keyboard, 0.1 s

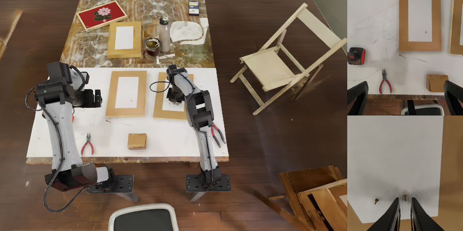R 31 967 596, -1 100 0, 98 1 -21, 17. L -333 683 429, 0 88 47, 100 -2 4, 98. Camera 1002, 1 88 47, 100 -2 0

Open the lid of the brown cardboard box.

-
